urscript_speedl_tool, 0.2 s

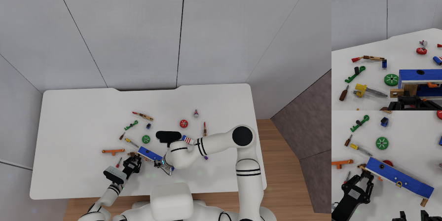R -15 1152 159, -17 98 -1, 98 17 2, 30. L -145 1289 212, 40 50 76, 89 -1 -46, 24. Camera 1350, 0 94 34, 100 0 0

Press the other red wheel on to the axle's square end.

speedl(in_tool([0.000, 0.000, 0.000, 0.00, 0.00, 0.00]), a=5) # right
rq_move(133) # right
speedl(in_tool([-0.013, 0.000, 0.004, 0.00, 0.00, 0.00]), a=5) # left
rq_move(228) # left
